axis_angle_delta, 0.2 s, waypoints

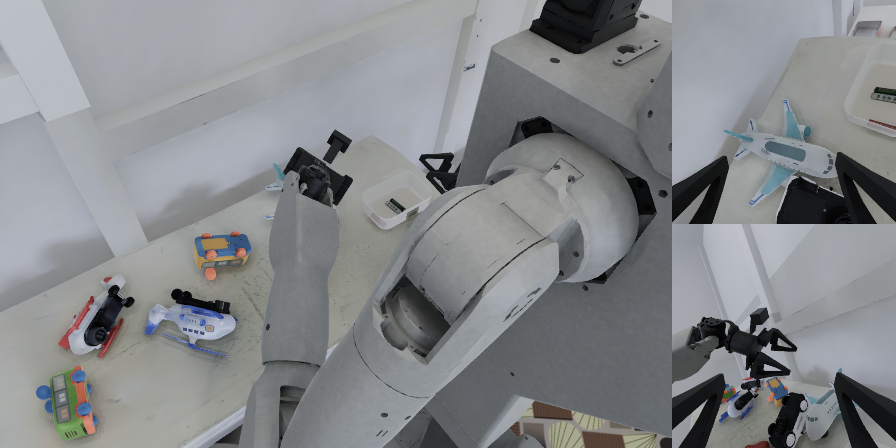R 381 -138 216, 61 68 41, 79 -51 -33, 89. L 520 54 197, 61 -53 -59, -79 -48 -39, 89. Camera -145 481 945, 53 -37 -76, -58 -82 0

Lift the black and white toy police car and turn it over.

right position: -1.3 1.8 0.7; rotation: 0.55 0.31 0.78 14.6
left position: 2.8 -1.8 1.1; rotation: 0.52 0.03 -0.85 19.8
